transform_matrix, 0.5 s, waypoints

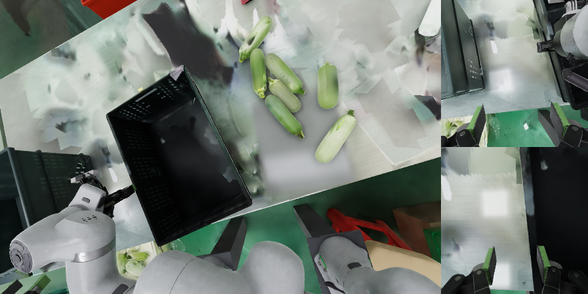R 436 428 238, 25 5 -97, 14 -99 -2, 59. L 270 550 467, 47 2 -88, 1 -100 -2, 87. Camera 418 -84 857, 13 20 -97, -24 -94 -22
right matrix: 0.958 0.139 0.249 0.436 0.130 -0.990 0.054 0.428 0.254 -0.019 -0.967 0.238; gripper: 0.059
left matrix: 0.882 0.012 0.470 0.270 0.003 -1.000 0.020 0.550 0.470 -0.017 -0.882 0.467; gripper: 0.087

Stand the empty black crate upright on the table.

right matrix: 0.943 0.150 0.298 0.437 0.145 -0.989 0.040 0.418 0.300 0.005 -0.954 0.281
left matrix: 0.882 0.012 0.470 0.270 0.003 -1.000 0.019 0.550 0.471 -0.015 -0.882 0.467
